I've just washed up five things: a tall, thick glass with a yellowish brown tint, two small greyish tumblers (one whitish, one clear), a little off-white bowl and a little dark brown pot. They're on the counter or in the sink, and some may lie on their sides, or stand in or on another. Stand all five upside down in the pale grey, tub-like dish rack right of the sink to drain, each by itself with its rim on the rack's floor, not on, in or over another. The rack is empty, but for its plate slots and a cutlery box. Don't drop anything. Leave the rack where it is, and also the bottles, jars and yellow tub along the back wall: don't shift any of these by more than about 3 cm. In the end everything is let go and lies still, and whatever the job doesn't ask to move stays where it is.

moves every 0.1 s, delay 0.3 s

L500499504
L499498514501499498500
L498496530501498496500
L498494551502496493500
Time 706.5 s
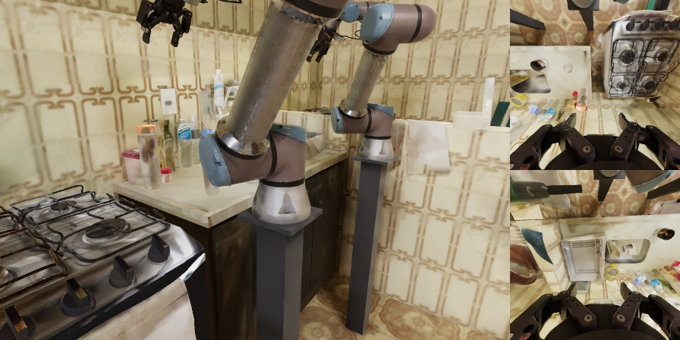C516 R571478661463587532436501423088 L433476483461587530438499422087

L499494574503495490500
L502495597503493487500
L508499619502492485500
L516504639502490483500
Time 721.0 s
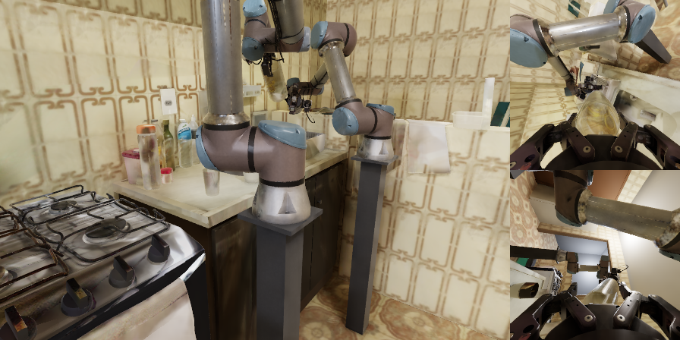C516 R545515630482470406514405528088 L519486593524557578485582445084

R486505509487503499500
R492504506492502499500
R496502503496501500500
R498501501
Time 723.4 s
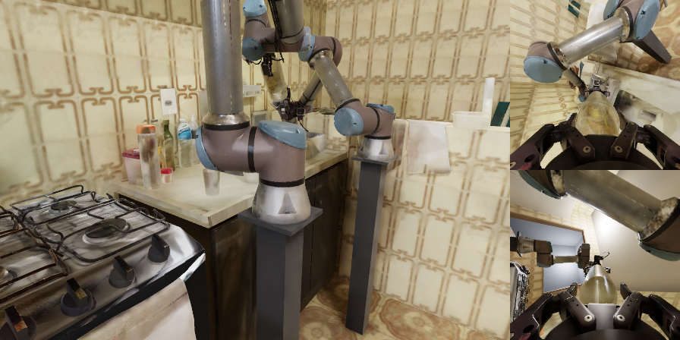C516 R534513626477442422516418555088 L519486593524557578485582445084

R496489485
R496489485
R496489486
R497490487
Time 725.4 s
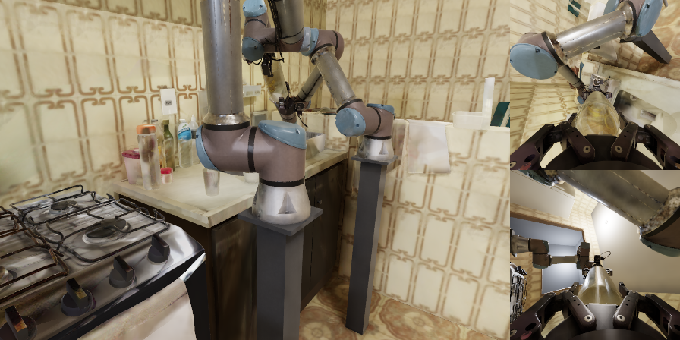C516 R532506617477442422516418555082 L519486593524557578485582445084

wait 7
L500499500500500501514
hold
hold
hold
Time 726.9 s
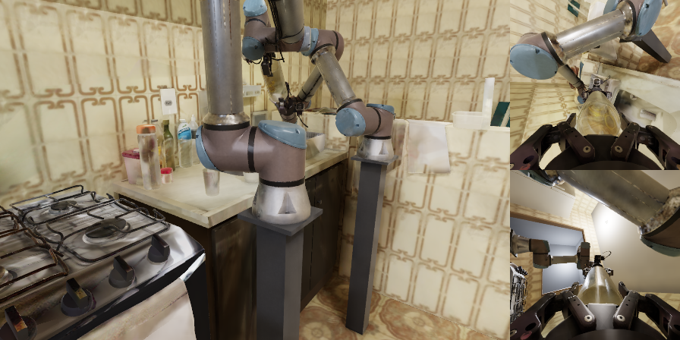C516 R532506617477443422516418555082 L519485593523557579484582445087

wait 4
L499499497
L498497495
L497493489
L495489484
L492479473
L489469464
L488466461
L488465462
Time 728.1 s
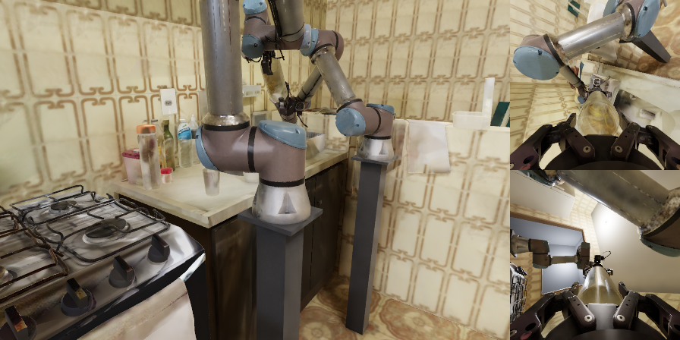C516 R532506617477442422516418555082 L519484591523557579484582445087

L491475471
L494483481
L497490489
L499495495
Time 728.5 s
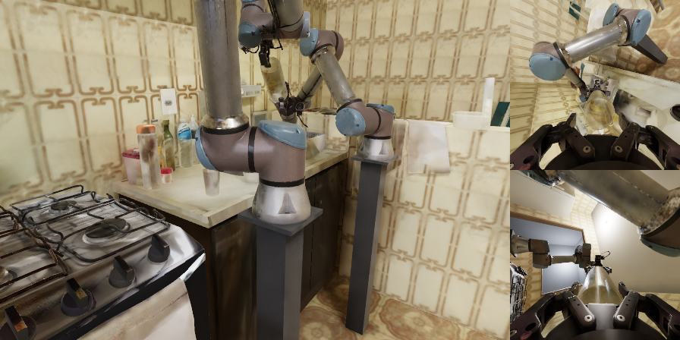C516 R532506617477442422516418555082 L516476582523558578484582445087

L499497497
hold
hold
hold
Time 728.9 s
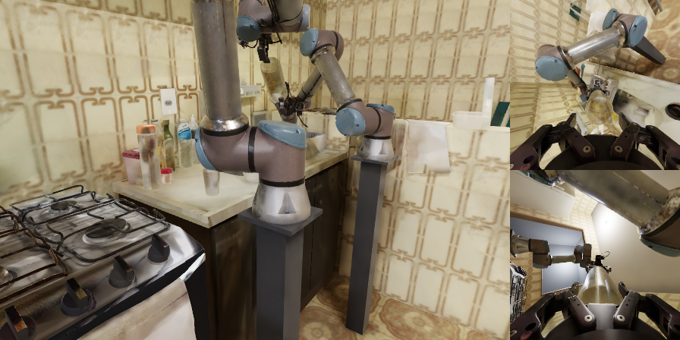C516 R532506617477442422516418555082 L515473579523558578484582445087

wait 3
R501500501501500500490
R503501504503498501490
R506503507507495502490
R511505513513491503490
R515508519519488503490
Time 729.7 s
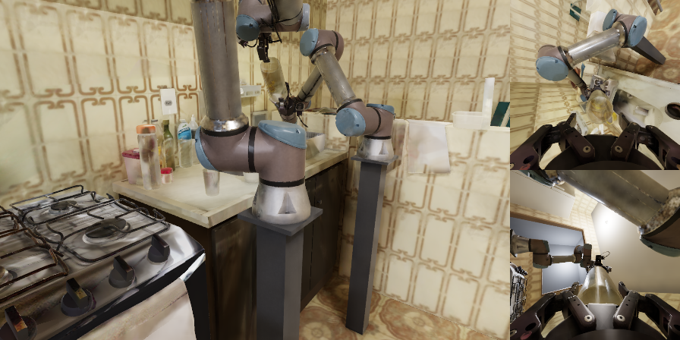C516 R532506617477443422516418555082 L515472578523558578484582445087

R519512527525485502490
R521517536532483501490
R522521547538481498490
R522523559545482495490
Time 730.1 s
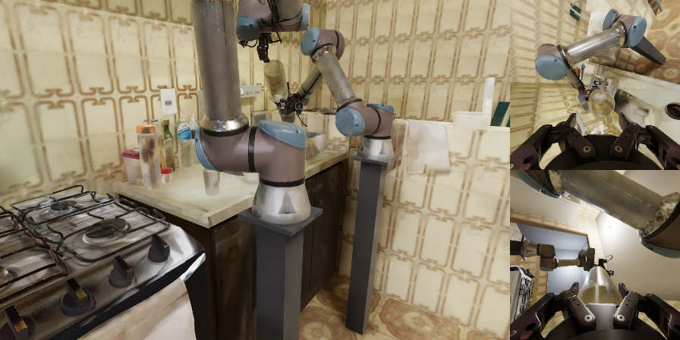C516 R534508619483450415514414548082 L515472578523558578484582445087

R521524573551483491490
R519522589557487488490
R517516604562492484490
R515507619566498482490
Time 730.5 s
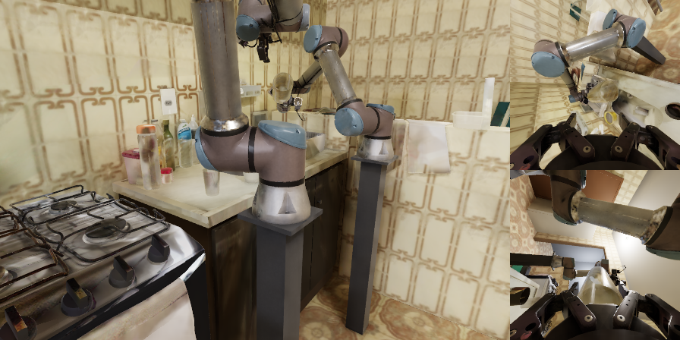C516 R539512630497477403508403522082 L515473579523558578484582445087

R513494632569505480490
R510490605553506485490
R510477611553511485490
R511463615554516485490
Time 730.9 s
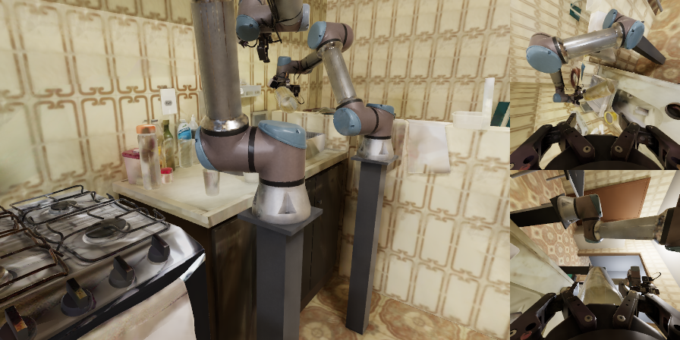C516 R544517653506527404497404473082 L515473579523558578484582445087

R513448625557521485490
R511454600546518489490
R513441600546522490490
R515431596545524492490
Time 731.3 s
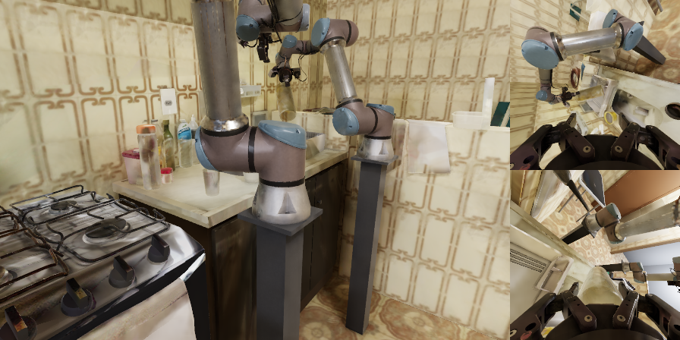C516 R546513680506567426481428433082 L515473579523558578484582445087

R518421596545526494490
R520415590544527496490
R520417578540525497490
R518427563533522499490
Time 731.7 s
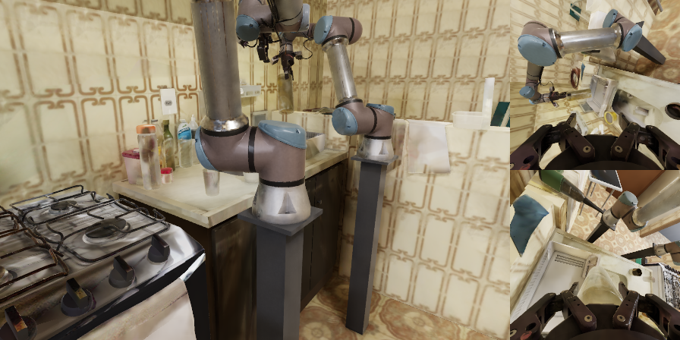C516 R549500705503590457462461416082 L515473579523558578484582445087

R514443545524516500490
R509462528516510500490
R505477516509506500490
R503487508505503500490
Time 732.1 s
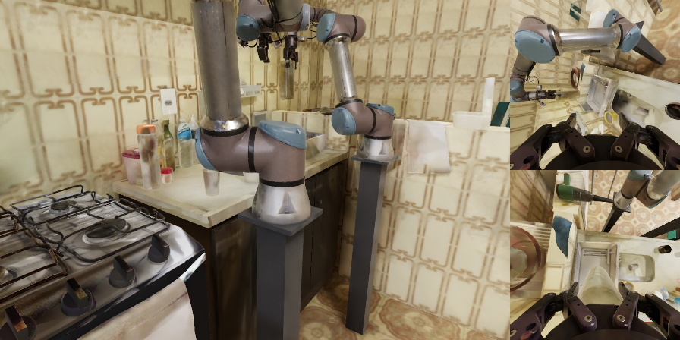C516 R554481725501599489444491418082 L515473578523558578484582445087

R501493504
R501496502
R500497501
R500498501
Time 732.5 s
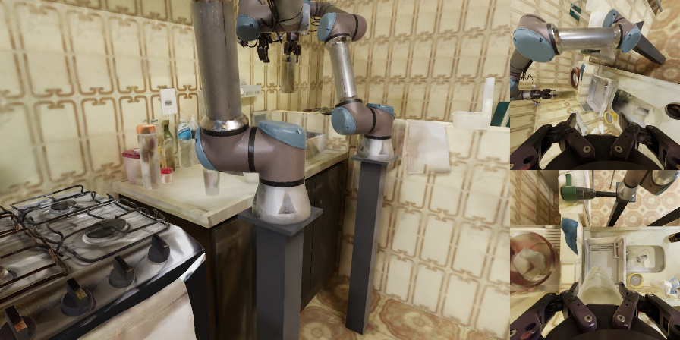C516 R555475730500600499438499421082 L515473578523558578484582445087

hold
hold
hold
hold
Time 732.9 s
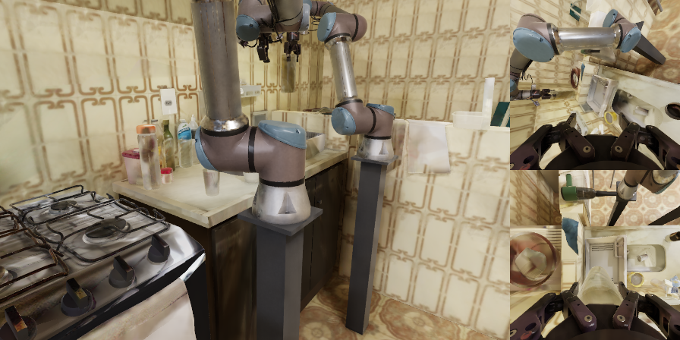C516 R556474730500600500438500422082 L515473578523558578484582445087

hold
R497509504
R490531515
R480564528
R469604540
R473593534
R468618535
R465638530
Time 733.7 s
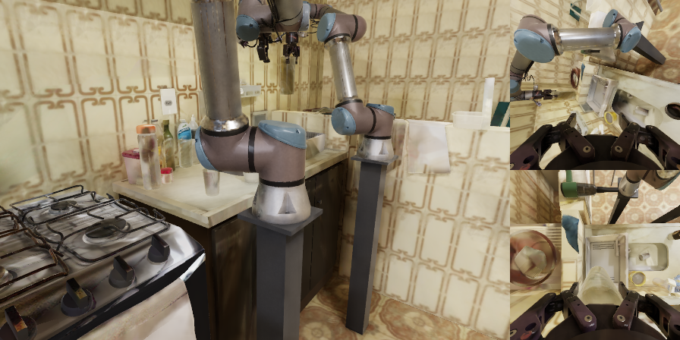C516 R555477733500600500438500422082 L515473578523558578484582445087

R472614522
R471629515
R474630507
R480604503
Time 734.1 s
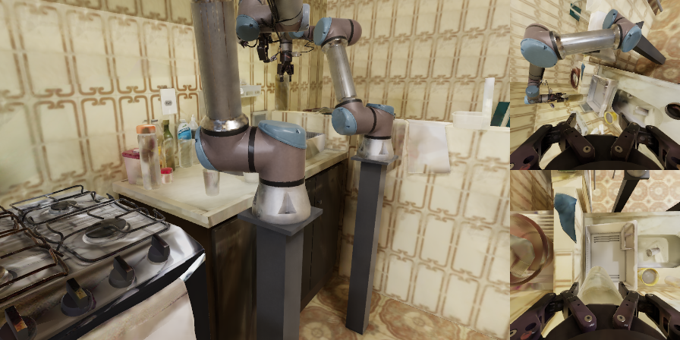C516 R546506743500600500438500422082 L515473578523558578484582445087

R483598498
R488577495
R491555495
R495536496
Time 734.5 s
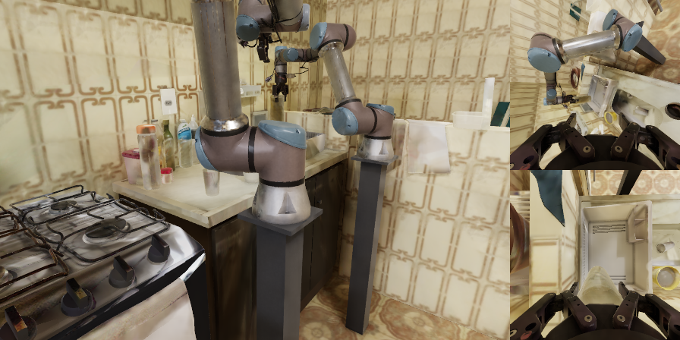C516 R540535746500600500438500422082 L515473578523558578484582445087

R497521497
R498512498
R499507498
R499505498
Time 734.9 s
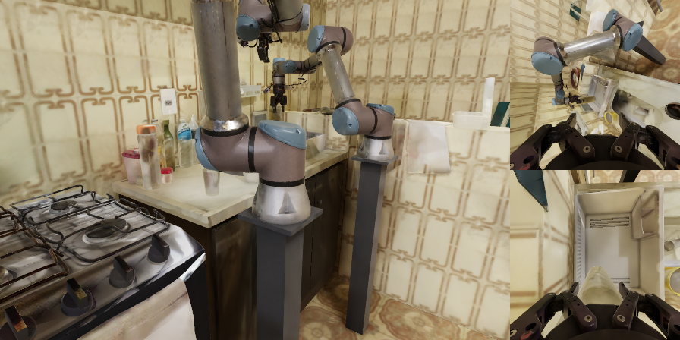C516 R538549745500600500438500422082 L515473578523558578484582445087

R499504498
R499502499
hold
hold
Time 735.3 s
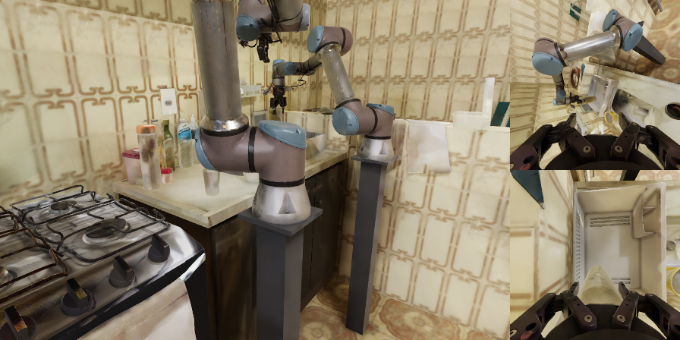C516 R538551745500600500438500422082 L515473578523558578484582445087

hold
hold
R500499500
R500501500
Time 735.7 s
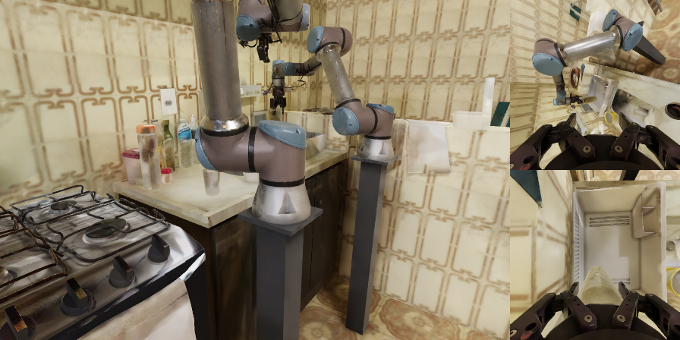C516 R537551745500600500438500422082 L515473578523558578484582445087

R500502500
R500503500
R500504500
R501505500
R501505500
R501505500
R501505500
R500506500
R500506500
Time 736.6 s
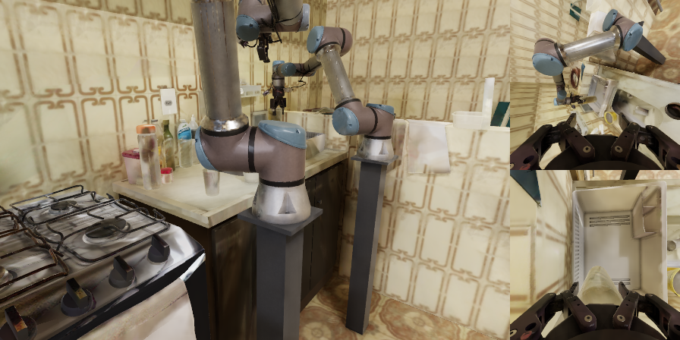C516 R537552745500600500438500422082 L515473578523558578484582445087

R500506500
R501505500
R501505500
R501504500
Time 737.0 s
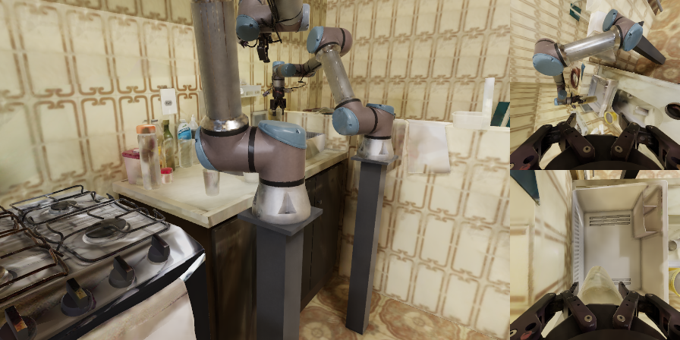C516 R537553745500600500438500422082 L515473578523558578484582445087

R501504500
R501505500
R501505500
R500505500
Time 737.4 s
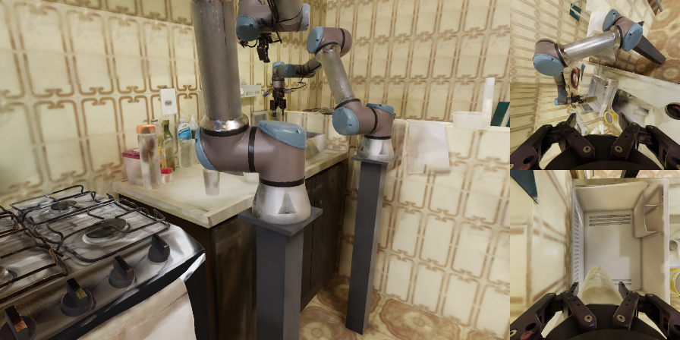C516 R537554745500600500438500422082 L515473578523558578484582445087

R500505500
R500505500
R501506500
R501505499
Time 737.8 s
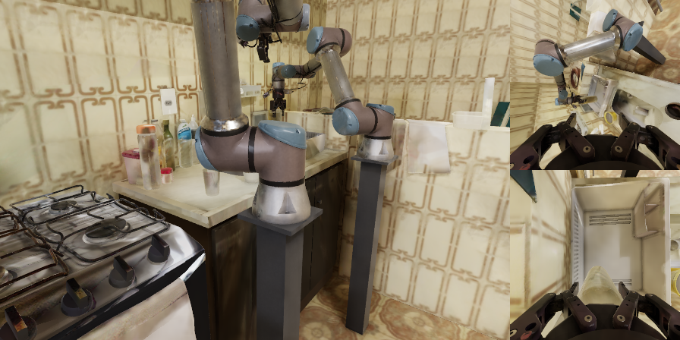C516 R537555745500600500438500422082 L515473578523558578484582445087

R500500500
hold
R500499500
hold
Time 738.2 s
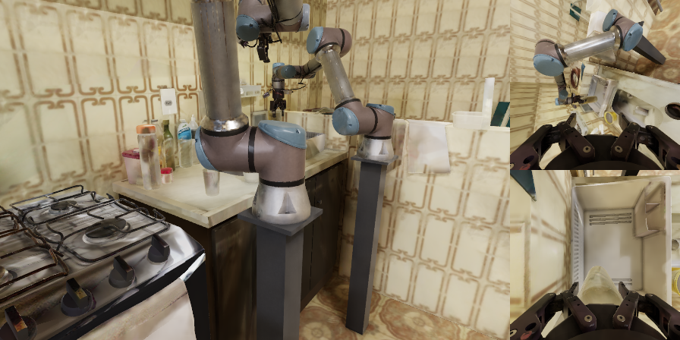C516 R537555745500600500438500422082 L515473578523558578484582445087

hold
hold
L499515504497499501500
L494555511487499504500
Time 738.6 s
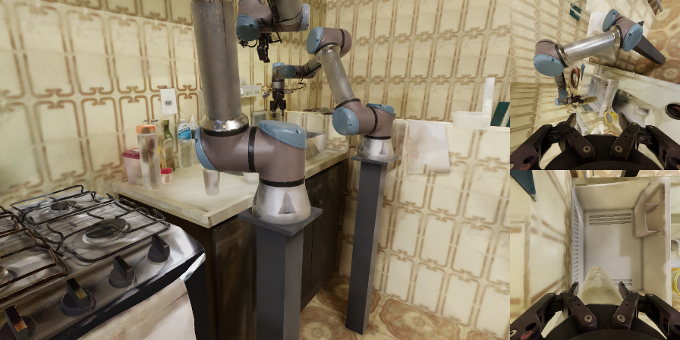C516 R537555745500600500438500422082 L515473578523558578484582445087

L487612516473498508500
L487606514474498508500
L479652508463498512500
L483619502471499509500
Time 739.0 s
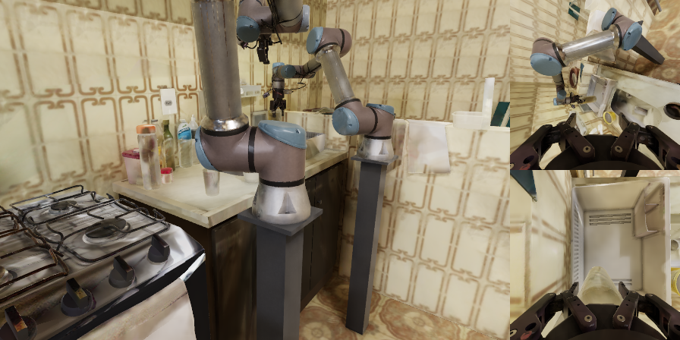C516 R537555745500600500438500422082 L515477580522560577484580442087

L475658488460499512500
L479622487469499509500
L472652469460500511500
L478616472469500509500
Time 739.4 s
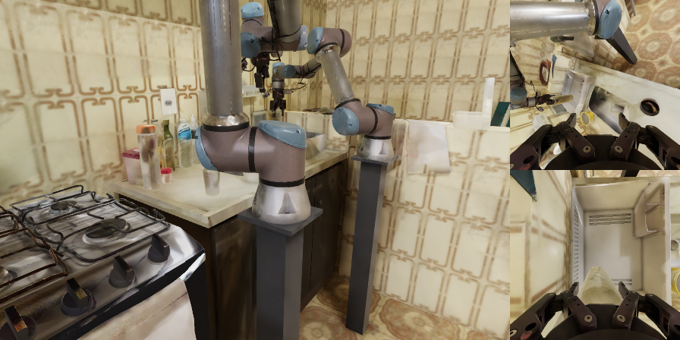C516 R537555745500600500438500422082 L511508583515580558479560423087

L473633456462501510500
L479598463471501507500
L477601454469501507500
L480583458474501506500
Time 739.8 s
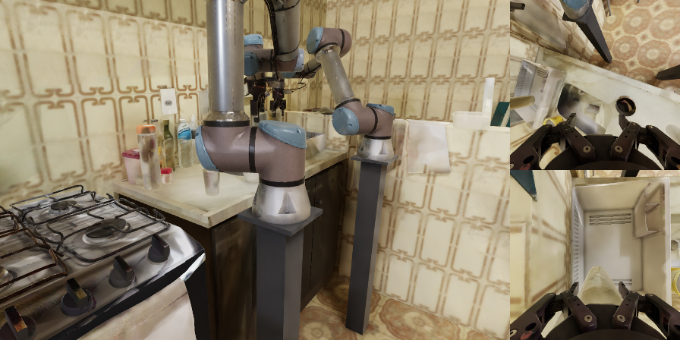C516 R537555745500600500438500422082 L505540578508594533475534409087

L485561467481501504500
L490539477487500503500
L494522487493500502500
L497511493496500501500
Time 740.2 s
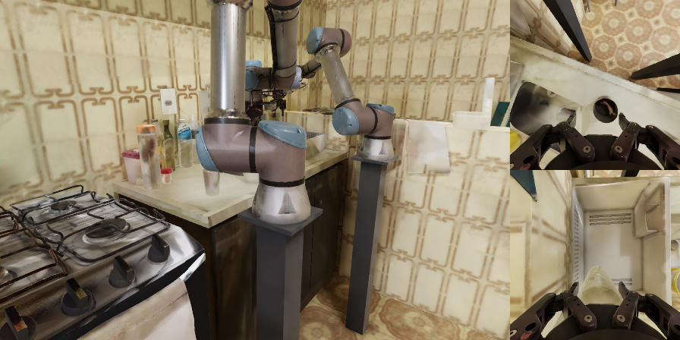C516 R537555745500600500438500422082 L500564568502600509473509404087

L498506496
L499503497
L499502498
hold
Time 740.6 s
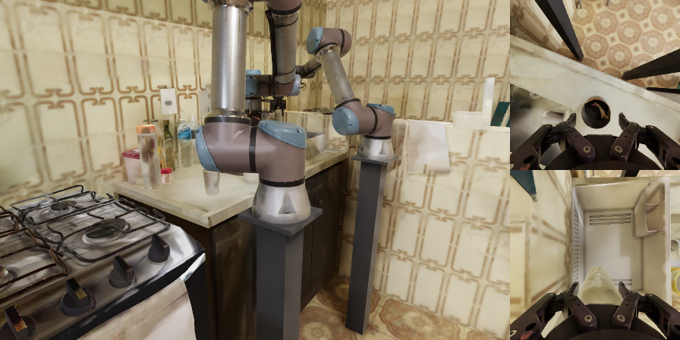C516 R537555745500600500438500422082 L498571564500600501473501404087

hold
hold
hold
hold
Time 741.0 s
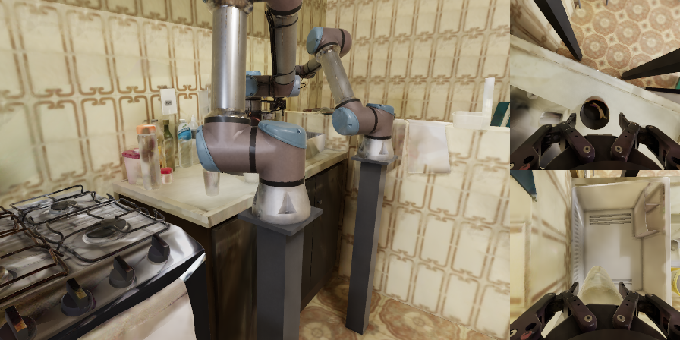C516 R537555745500600500438500422082 L498572563500600500473500404087

R500500500501500500514 L500502502
R500500500501500500506 L500505503
R500500500501500500506 L500511504
R501499499500500500506 L500516504
R501496499500500500506 L500519504
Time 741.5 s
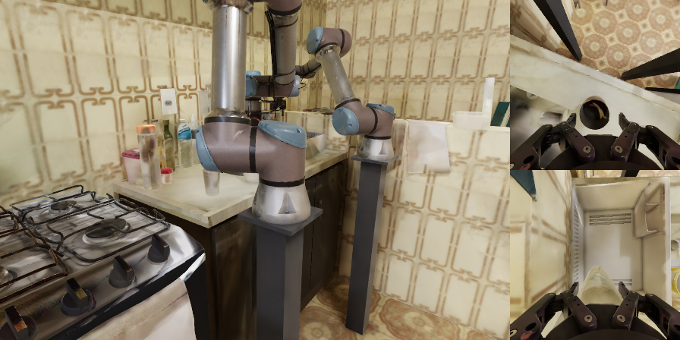C516 R537555745500600500438500422082 L498572563500600499473499404087

R501492499 L500521504
R501488499 L500522503
R501486499 L500522502
R501484500 L500520501
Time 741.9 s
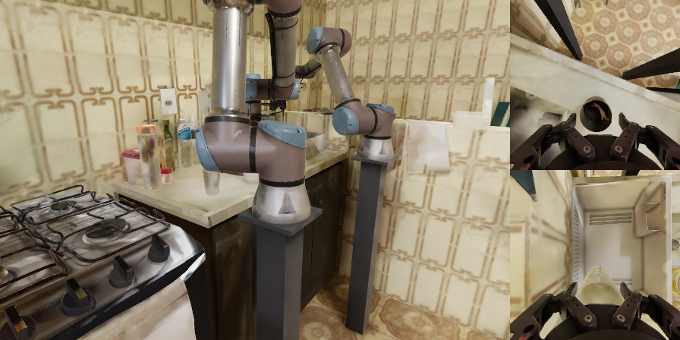C516 R537555745500600500438501422088 L498575564500600500473500404087

R502484500 L500517500
R502483499 L500513500
R502483499 L500509500
R502483499 L500505500500500500460
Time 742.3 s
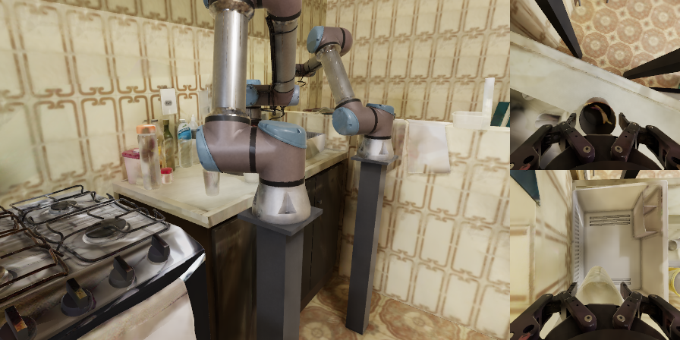C516 R537552745500600500438500422088 L498580565500600500473500404087

R502484500 L500503500500500500460
R502484500 L500502500500500500460
R502484500
R501483500 L500500500500500500460
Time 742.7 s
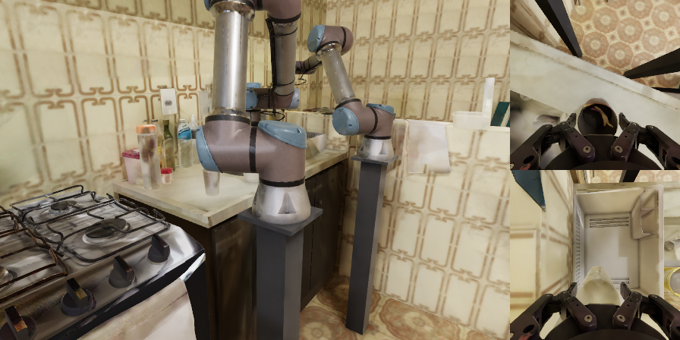C516 R538548744500600500438500422088 L498583565500600500473500404087

R501483500 L500500500500500500460
R502483499 L500495500500500500460
R502484498499500500500 L500489500
R506478492495502499500 L501475501501500500490
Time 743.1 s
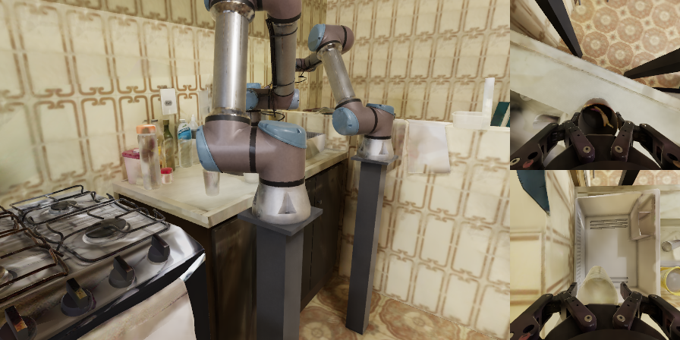C516 R538545744500600500438500422088 L498583565500600500473500404076

R509473487491503497500 L501461502502500499490
R512466475484505495500 L503447507505500499490
R514461466479506494500 L505438510508500498490
R513458457475508492500 L507432515510500497490
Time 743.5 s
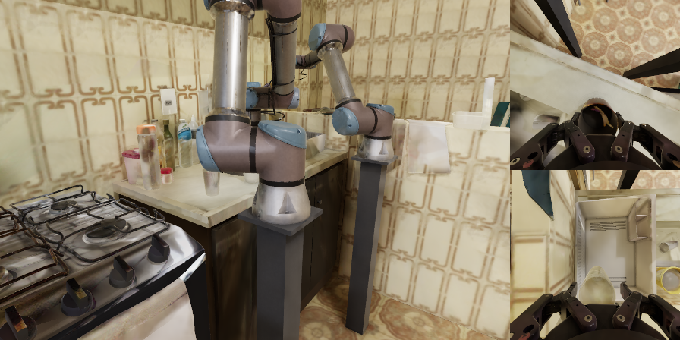C516 R539541743501600499438500422088 L498581565500600500473500404076

R512458450472509491500 L509428519512500496490
R508456446471509491500 L511427522513500496490
R506455443470509491500 L512426524514500496490
R503455442469509490500 L513427526514500496490
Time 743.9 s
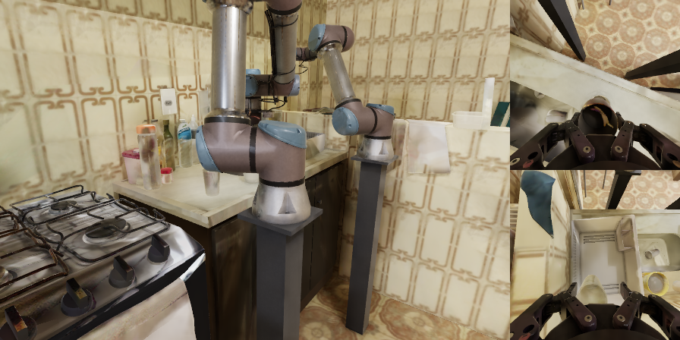C516 R541532736505599484434491425088 L499568567501600505473505404076

R500455441469509490500 L513427526514500496490
R498456441469510490500 L513428527514500496490
R497456440469510490500 L513428527514500496490
R495456440469510490500 L514429527514500496490
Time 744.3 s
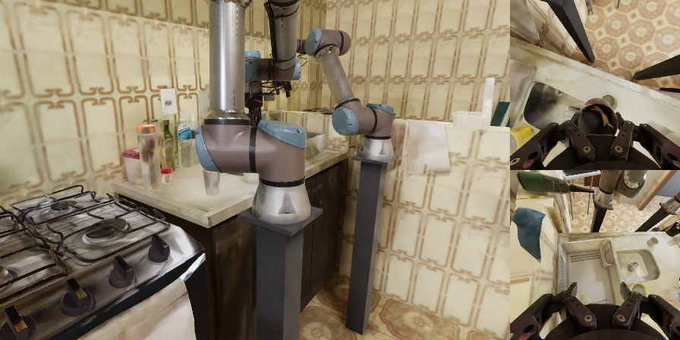C516 R543522725510592463428480433088 L501553572504599515473515405076

R494456440469510490500 L514429527514500496490
R493457440469510490500 L514429528514500496490
R492457441469509490500 L514430528514500495490
R491457441469509490500 L514430528514500495490
